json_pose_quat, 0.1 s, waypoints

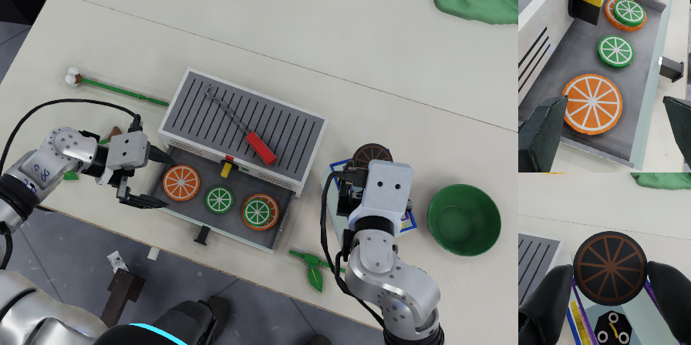R 368 -89 179, 85 25 -46, 29 -96 2, 55. L 242 192 64, 22 -79 -57, -91 -38 18, 71. Camera 135 -28 827, 24 11 -96, 44 -90 0
{"right": {"position": [0.368, -0.089, 0.179], "rotation": [0.069, -0.844, -0.132, -0.515], "gripper": 0.055}, "left": {"position": [0.242, 0.192, 0.064], "rotation": [0.318, 0.762, -0.455, 0.334], "gripper": 0.071}}

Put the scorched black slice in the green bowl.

{"right": {"position": [0.380, -0.122, 0.181], "rotation": [0.057, -0.857, -0.084, -0.504], "gripper": 0.049}, "left": {"position": [0.242, 0.189, 0.062], "rotation": [0.293, 0.781, -0.470, 0.287], "gripper": 0.072}}
